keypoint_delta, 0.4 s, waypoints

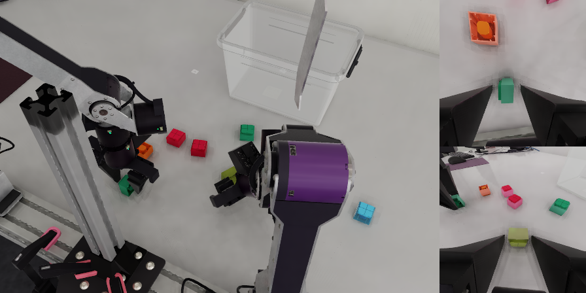R 23 715 515, -39 70 59, 83 -1 56, 51. L -190 713 503, 1 100 0, 85 -1 -52, 52. Camera 735, 0 76 64, 100 0 0

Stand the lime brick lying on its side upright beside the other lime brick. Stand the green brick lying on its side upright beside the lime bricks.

R500500500535500523465500477 L500500500464500522536499478
